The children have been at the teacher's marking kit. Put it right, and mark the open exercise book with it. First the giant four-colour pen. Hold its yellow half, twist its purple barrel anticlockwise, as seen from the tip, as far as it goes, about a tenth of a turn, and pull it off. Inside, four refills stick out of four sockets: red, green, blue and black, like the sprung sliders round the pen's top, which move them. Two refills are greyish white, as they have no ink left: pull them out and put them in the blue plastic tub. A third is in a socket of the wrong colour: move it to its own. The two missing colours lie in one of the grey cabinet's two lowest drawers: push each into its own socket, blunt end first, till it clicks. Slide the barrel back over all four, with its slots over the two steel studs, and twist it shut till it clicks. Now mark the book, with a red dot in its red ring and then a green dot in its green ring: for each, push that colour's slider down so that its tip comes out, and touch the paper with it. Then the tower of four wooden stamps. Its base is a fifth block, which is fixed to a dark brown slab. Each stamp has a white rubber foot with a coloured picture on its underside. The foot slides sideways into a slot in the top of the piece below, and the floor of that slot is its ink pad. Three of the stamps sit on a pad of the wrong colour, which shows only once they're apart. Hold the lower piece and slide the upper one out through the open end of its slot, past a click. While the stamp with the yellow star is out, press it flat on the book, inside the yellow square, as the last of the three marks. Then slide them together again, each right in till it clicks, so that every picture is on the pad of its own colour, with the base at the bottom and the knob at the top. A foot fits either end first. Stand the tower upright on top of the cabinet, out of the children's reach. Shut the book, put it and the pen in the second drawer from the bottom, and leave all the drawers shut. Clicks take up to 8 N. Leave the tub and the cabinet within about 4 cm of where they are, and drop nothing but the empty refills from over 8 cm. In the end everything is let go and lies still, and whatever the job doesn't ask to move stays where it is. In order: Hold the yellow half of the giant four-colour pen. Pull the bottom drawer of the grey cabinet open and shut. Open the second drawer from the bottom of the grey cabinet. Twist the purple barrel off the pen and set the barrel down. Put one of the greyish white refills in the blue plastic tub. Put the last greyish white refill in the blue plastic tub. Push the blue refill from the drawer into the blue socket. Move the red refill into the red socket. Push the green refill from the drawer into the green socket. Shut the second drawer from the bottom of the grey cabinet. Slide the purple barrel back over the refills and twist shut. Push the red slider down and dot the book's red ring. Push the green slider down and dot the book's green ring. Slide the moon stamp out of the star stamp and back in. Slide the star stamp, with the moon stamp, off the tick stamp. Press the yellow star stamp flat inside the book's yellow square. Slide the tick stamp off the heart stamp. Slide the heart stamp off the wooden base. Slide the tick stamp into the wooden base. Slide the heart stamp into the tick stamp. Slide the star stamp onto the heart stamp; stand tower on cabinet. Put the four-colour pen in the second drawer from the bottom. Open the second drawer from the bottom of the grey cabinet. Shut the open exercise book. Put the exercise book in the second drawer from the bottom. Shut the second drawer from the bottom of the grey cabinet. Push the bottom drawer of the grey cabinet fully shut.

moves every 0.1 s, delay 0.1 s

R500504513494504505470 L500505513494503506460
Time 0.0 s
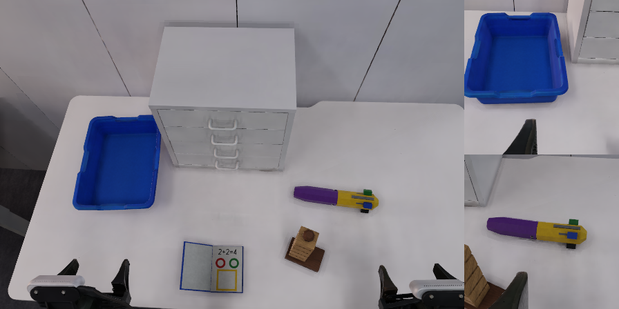C562 R588682280500551586600499501099 L433674282503550586600496499099

R501509525487508510470 L499511527488506511460
R501519543479515515485 L500524546482513517460
R501525554475519518500 L502535558479519520460
R503529557475523518500 L508547560481524521471
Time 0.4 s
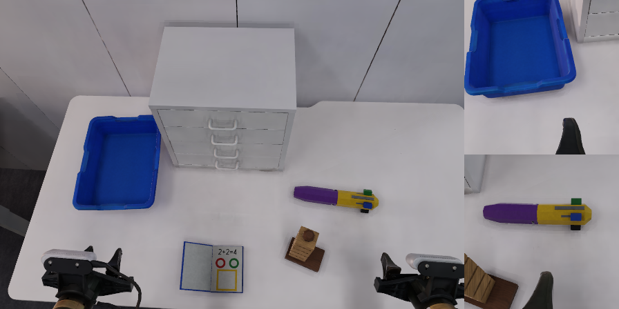C562 R588689290502570571599510487070 L433681295502567574598511487036

R503531555477525517500 L512554557484528521488
R507531551479527513500 L524558549491531518500
R509531548481527511500 L534559543496534517500
R510528547482530511500 L545552539504536516500
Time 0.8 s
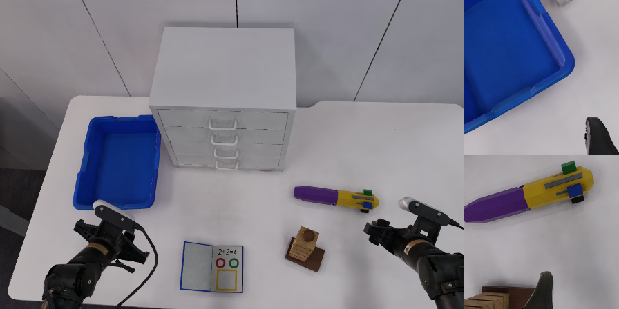C562 R589699303504587550589520459070 L438698310507579561585527456024

R510526547484533511500 L552545538510538516500
R507526546485536513500 L559532543516537516500
R503526544486538514500 L562523547520536515500
R496530541486539515500 L561515554523532514500
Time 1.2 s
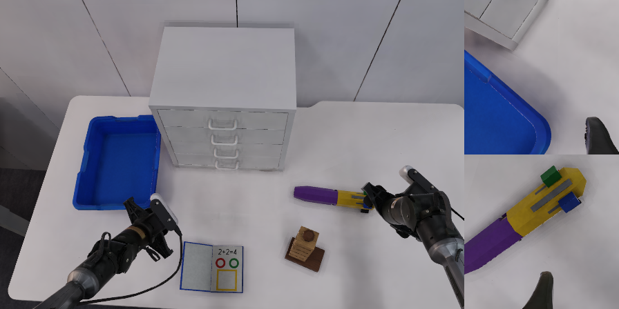C562 R590709318506596529565518426070 L456715322518577561552545427024

R490534538487540515500 L561510560524528513500
R485539534487540515500 L559512564524524512500
R481542531487540515500 L556516564524522512500
R477546528486540514500 L552525562523519512500
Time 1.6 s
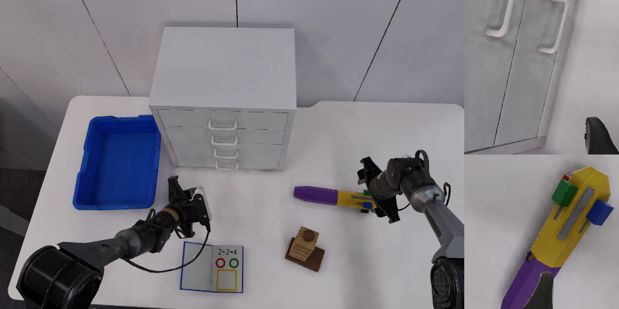C562 R586722333498599513519513403070 L478723341530564571514570430024

R475549525485540513500 L549531559523519513500
R482533515489527508500 L534520538516513508500
R490516506494514504500 L519507519509507504500
R496504500497505501500 L509498506504502500500
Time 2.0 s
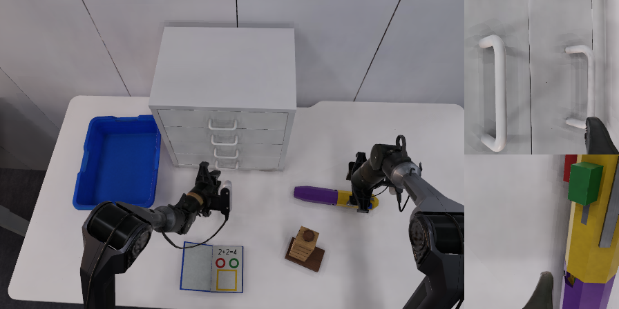C562 R580734340491600503484502401070 L489733354535555576495582442024

R498501499 L506496503
R499501499 L505497503
R499501498 L504498503
L503498502
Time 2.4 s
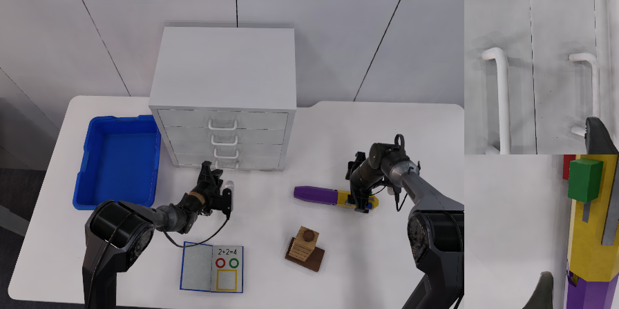C562 R580734340491600503483501401070 L490732355536554576495582443024

L502499501
hold
hold
hold
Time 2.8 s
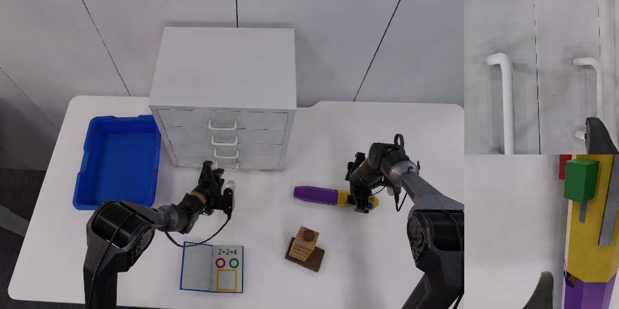C562 R580734339491600502483500402070 L490732355536553576495583444024

hold
R499512500 L503504507
R497523499 L507508514500501500500
R496531500 L509511518
R496534501 L508513518
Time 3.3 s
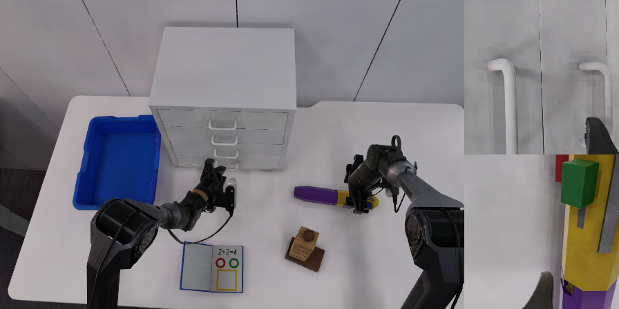C562 R579738339491600500483498402070 L492733358536552577496584445024

R497528502 L505513514
R498523502 L503512510
R499513501 L500509504
R499507501 L499506501
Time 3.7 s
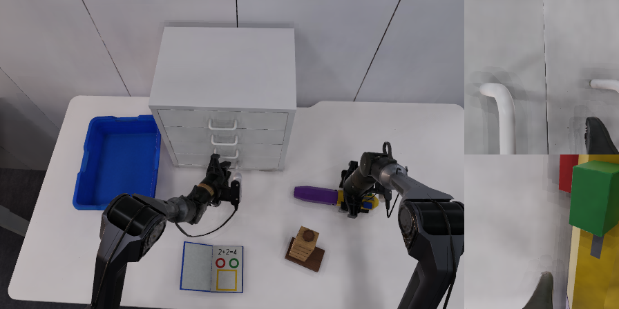C562 R578747339491600500482498402070 L495736363537552577496584446024

R499503501 L497505499
R500502500 L497504499
L497504499
L497504499
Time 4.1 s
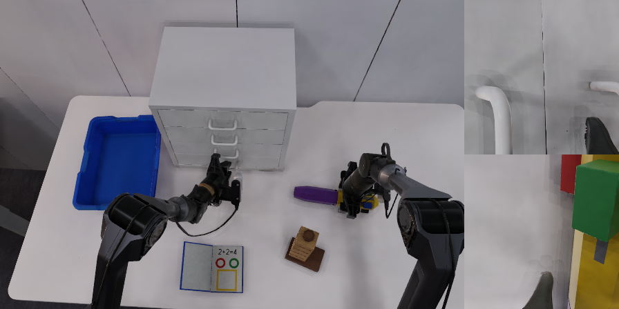C562 R578748339491600500482498402070 L495736363537552577496584446024

L498503499
L498502500
hold
hold
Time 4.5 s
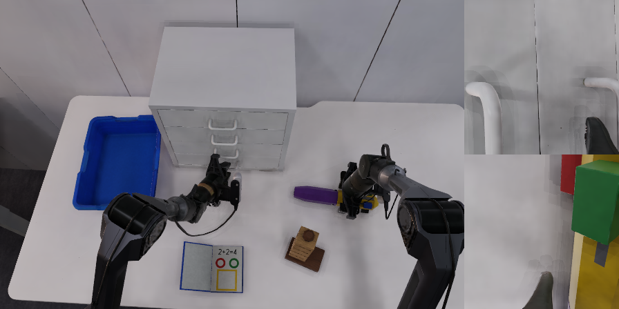C562 R578748339491600501482499402070 L495737363537553576495583444024

R500500500500500501460 L501500500500500500475
R500499501500500501460 L500500500500500500475
R500499501500500500460 L500500500500500500490
R500500500500500500460 L500500500500500499495
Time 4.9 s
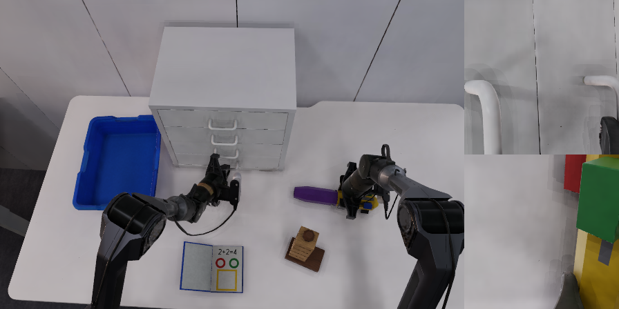C562 R578748339490599501483499402044 L494737363537554576495583444006

R501500501501500500460 L500500500500500499495
R501500501500500500460 L501499500500500499495
L500500500
hold
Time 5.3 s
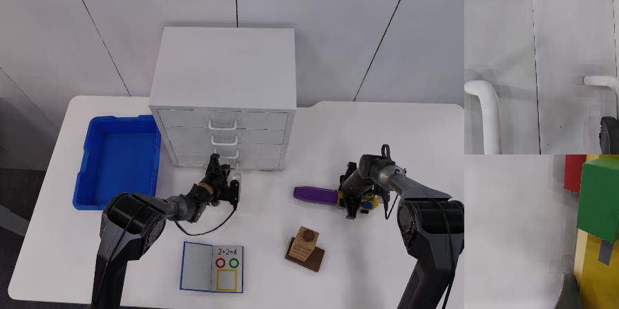C562 R578748339490599501483499402044 L494737363537554576494583444006

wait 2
L500500494498499499495
L500500488496499499495
L499502473492499500495
L498503459487499500495
L498504444483500500495
L497505435480500500495
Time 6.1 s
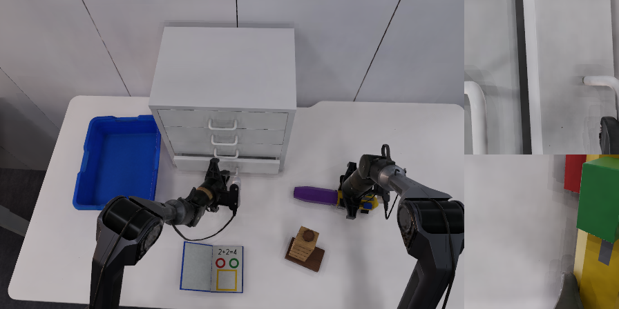C562 R578748339490599501483499402044 L494737354537561571493577437006

L497506430478499500495
L497506429477499500495
L497505434483499500495
L497505438489499500495
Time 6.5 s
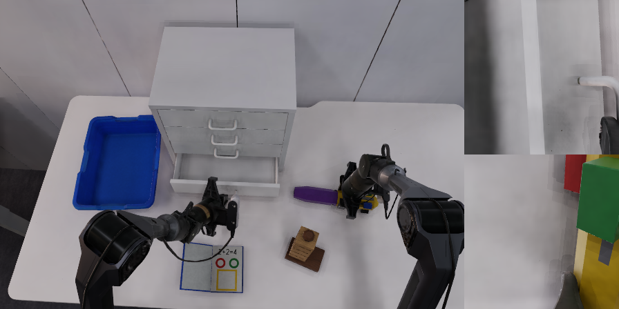C562 R578748339490599501483499401044 L493737337536573558493565424006

L497505447494499500495
L498504455496499500495
L498504466497499500495
L498504472
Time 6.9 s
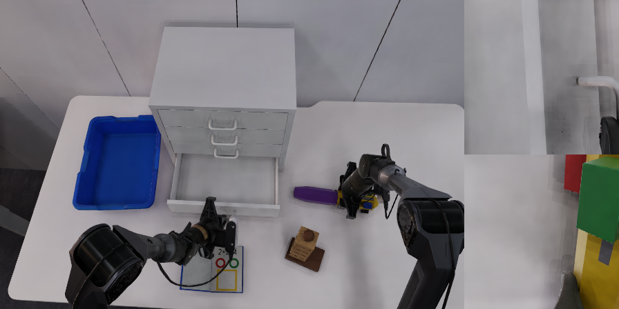C562 R578748339490599501483499401044 L492737323536576554492560421006

L499503481
L499503487
L499503490
L499503491
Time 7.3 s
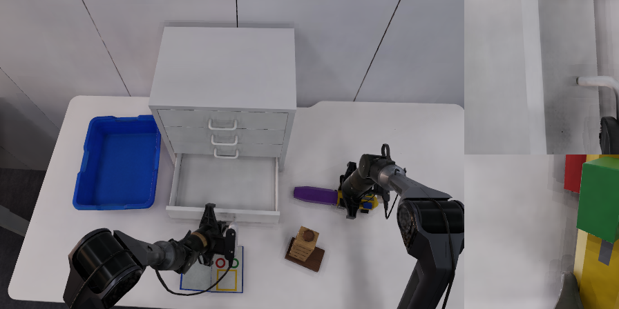C562 R578748339490599501483499401044 L492737319536576554492560421006

L499503491
L499503491
L499503492
L499503494
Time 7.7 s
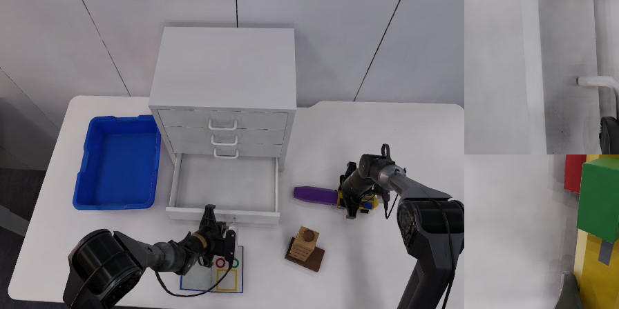C562 R578748339490599501483499401044 L492737318536576554492560421006

L500502496
L500502497
L499503497
L500502503
L500502510498498500495
L500501525
L501501539
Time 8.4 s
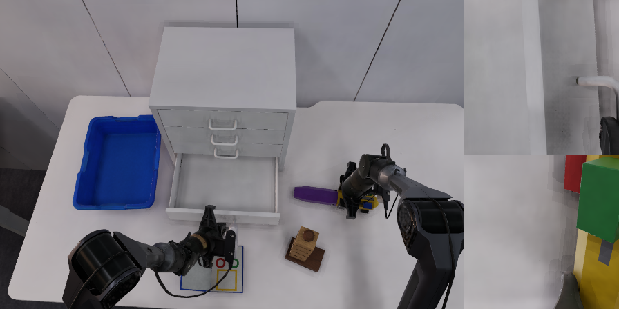C562 R578748339490599501483499401044 L492737319536577554492560420006

L502500554504498499495
L501499563509498499495
L502498568515498499495
L502497571519498498495
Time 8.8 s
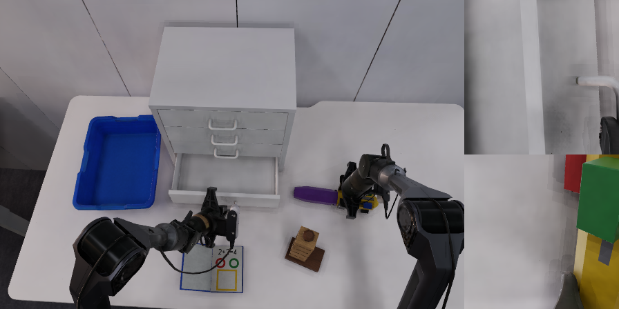C562 R578748339490599501483499401044 L493737333535574557493563423006

L502496567519499498495
L501495562519499498495
L501495553516499498495
L501495546514499498495
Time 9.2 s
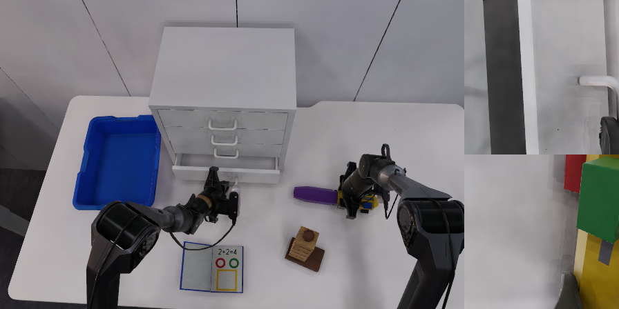C562 R578748339490599501483499401044 L494738352536563569494576435006

L500495535511499499495
L500495528509499499495
L499496519507499499495
L499496514505499499495
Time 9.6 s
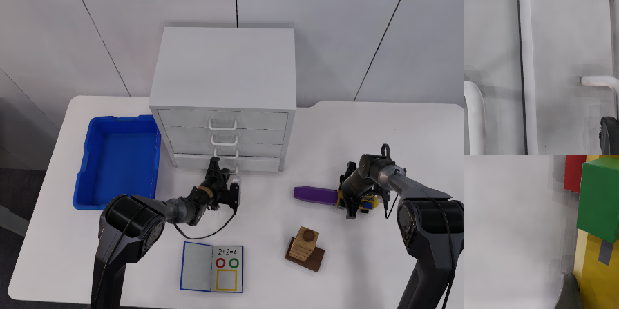C562 R578748339490599501483499401044 L494738361536556575494581442006

L499497511504499499495
L499496510503499499495
L499496509503499499495
L499497509503499499495
L499496509503499499495
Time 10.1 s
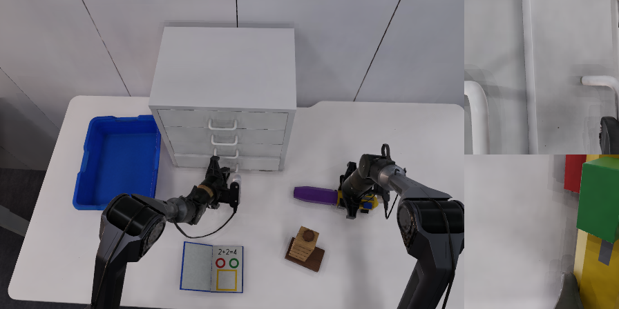C562 R578748339490599501483499401044 L494738361536555575494582443006

L499497508503499499495
L499497507503499499495
L499497507503499499495
L499497507
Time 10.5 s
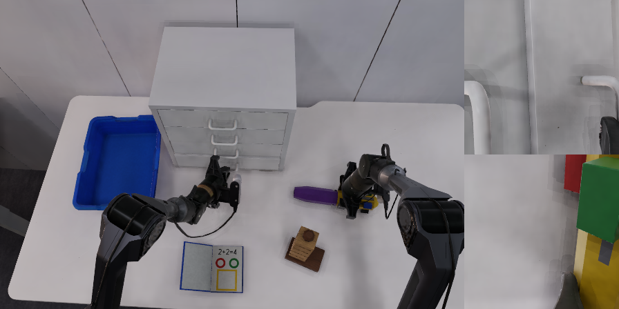C562 R578748339490599501483499401044 L494738362536555575494582443006

L499497507
L499497507502499499519
L499497506502499499519
L499497506503500500513
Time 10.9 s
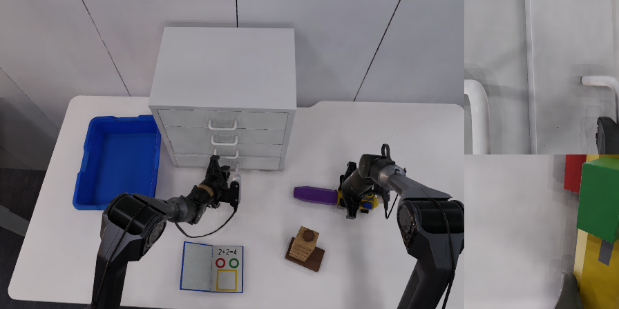C562 R578748339490599501483499401044 L494739362536555575496582442022

L498494505503501501500
L499494505503501501500
L498496503
L498496502
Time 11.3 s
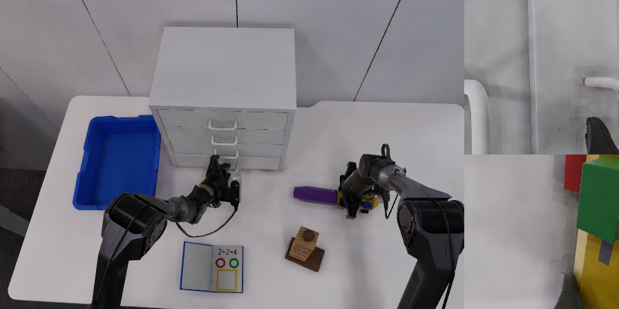C562 R578748339490599501483499401044 L495738363536554576496582444023

L497495497
L495493492
L492488483
L488486475
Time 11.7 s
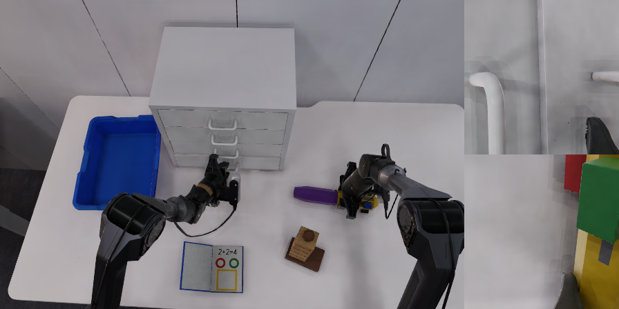C562 R578748339490599501483499401044 L493736362536553577496583445023

L485472466504502498500
L484458459510503496500
L494447480508501498500
L505442504504499502500
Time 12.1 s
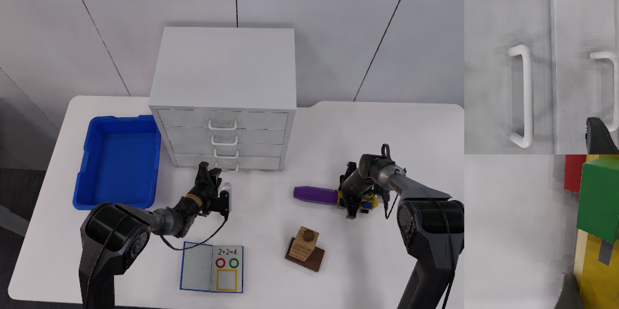C562 R578748339490599501483499401044 L488726353538547580497587450023

L508461510
L504484504497499502500
L501501496496500501500
L501505495496500501500
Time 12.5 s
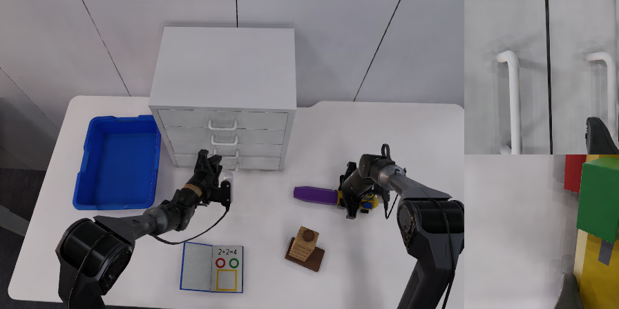C562 R578748339490599501483499401044 L490712356536544582497589454023

L501503496
L501503496
L501501497
L501501498
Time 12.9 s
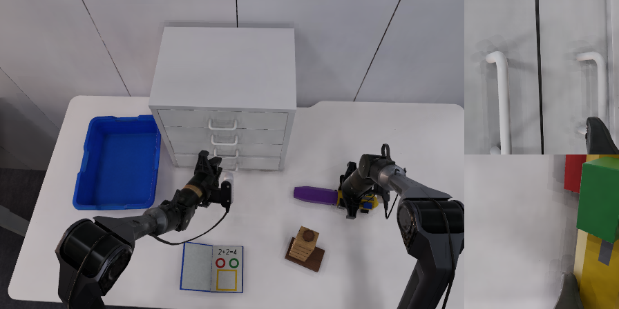C562 R578748339490599501483499401044 L490713355536546581496588452023

hold
hold
hold
L504504508
L509507516
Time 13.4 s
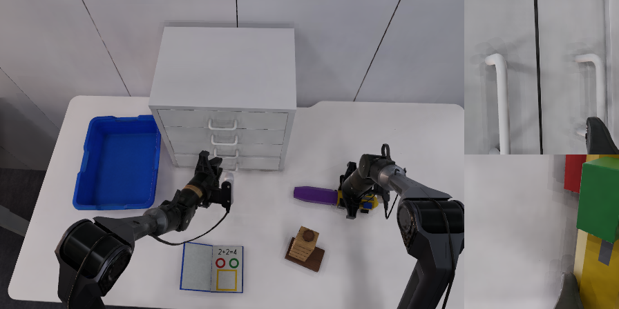C562 R578748339490599501483499401044 L490713355536546581496587452023

L511510521
L510513521
L507513517
L505512514
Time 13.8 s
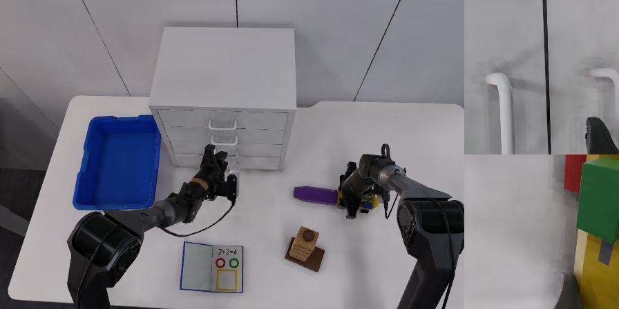C562 R578748339490599501483499401044 L494715361536546581497588452023

L502508509
L499506505
L498505503
L498504503
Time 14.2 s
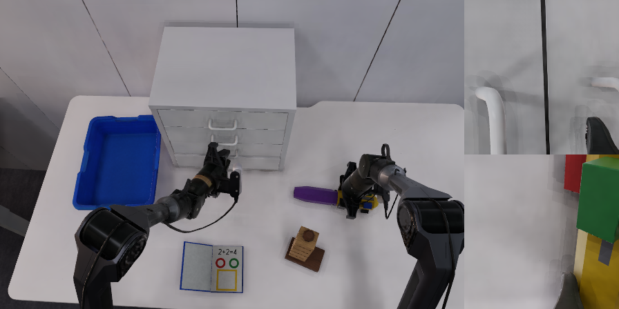C562 R578748339490599501483499401044 L495717363537546581496587452023

L498504503
L498504503
L498504502
L499502501
hold
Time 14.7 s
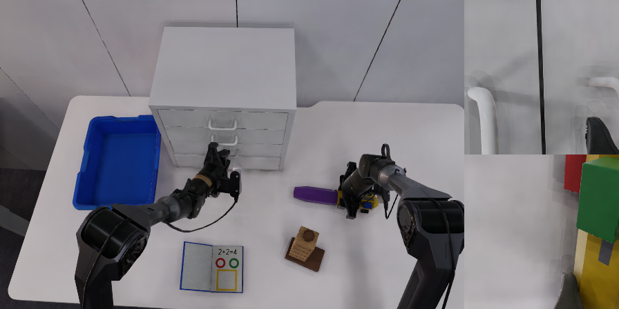C562 R578748339490599501483499401044 L495718364536547581496587451023

hold
L500500500501500500476
L500500500501500500476
L500500500501500500490
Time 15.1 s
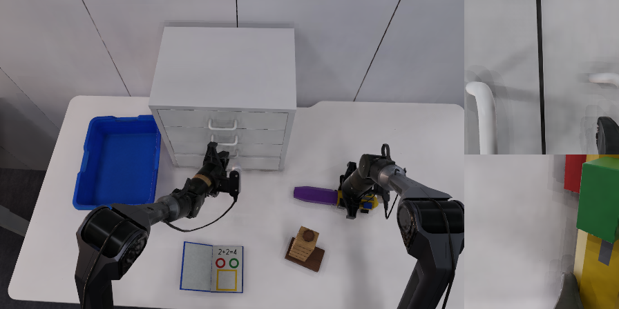C562 R578748339490599501483499401044 L495718364536547581496587451008

L501499500501500499495
L501499500501500499495
L500499500501500499495
hold
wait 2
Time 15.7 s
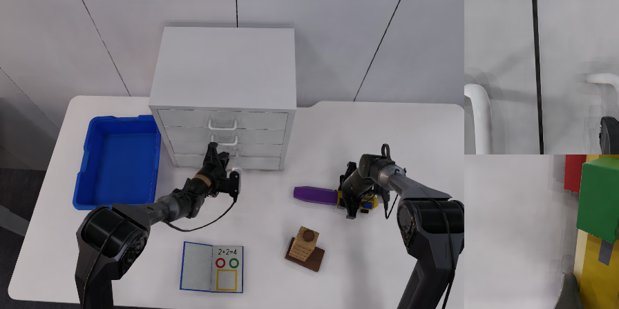C562 R578748339490599501483499401044 L495718364536547581495587451006

hold
L500499494
L500499488499499499495
L499500474498499499495
L499501460497500499495
L499502446495500499495
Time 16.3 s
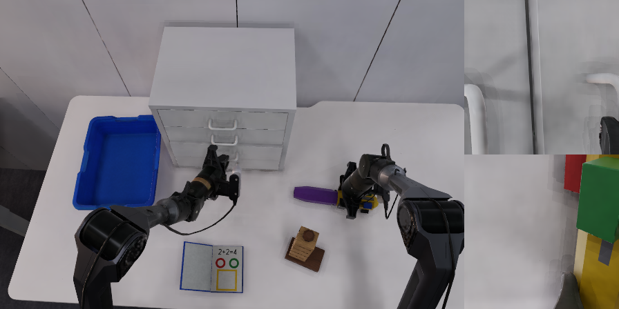C562 R578748339490599501483499401044 L494718360536548580495587451006

L499503438494499499495
L498503434493499499495
L498503432493499499495
L499502437494500499495
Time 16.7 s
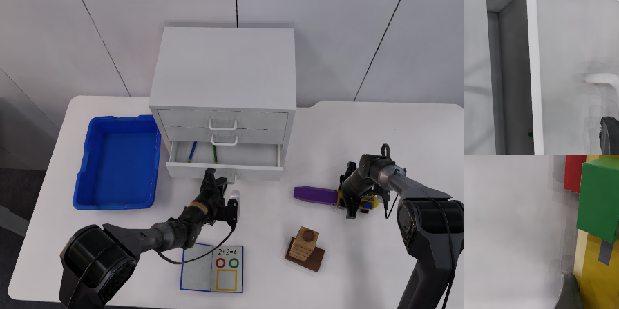C562 R578748339490599501483499401044 L493718339535553577494584446006

L499502442494500499495
L499502451495500498495
L499502458495500498495
L500501468496499498495
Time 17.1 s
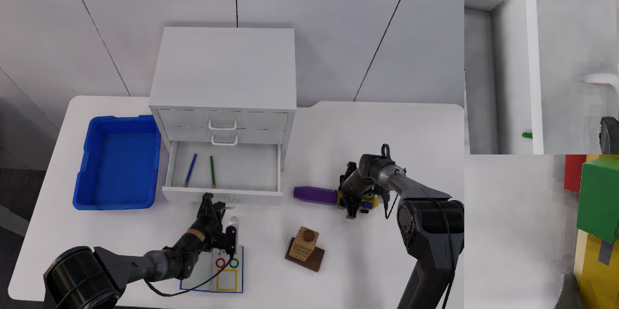C562 R578748339490599501483499401044 L492718324535556575494581442006

L500501475497499499495
L501501483
L501501489
L501500493
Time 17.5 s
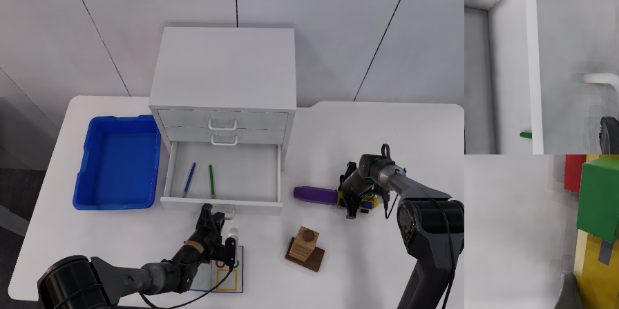C562 R578748339490599501483499401044 L492718319534557575494581441006

L501500494
L501500493
L501501493
L501501495
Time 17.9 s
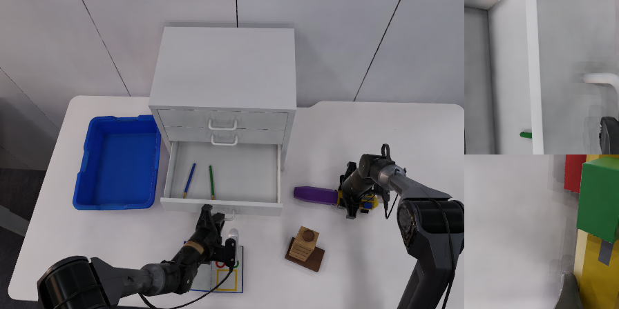C562 R578748339490599501483499401044 L492718318534557575494581441006

L501500497
L501500498
hold
hold
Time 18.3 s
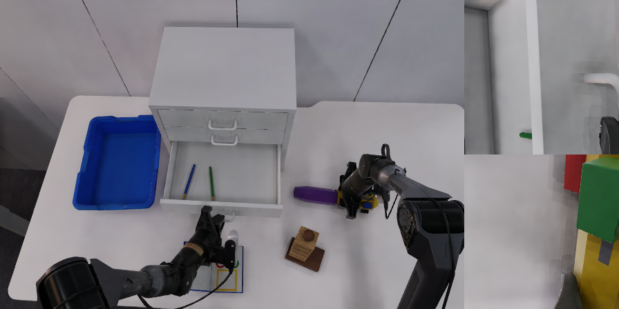C562 R578748339490599501483499401044 L492718318535557574494580441006

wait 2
R500490500 L501500499499500499540
R500480500 L501500499499500499540
R500466500 L497497497500501501540
R500453500 L493493496503501503534
R501462500 L489488489503501503520
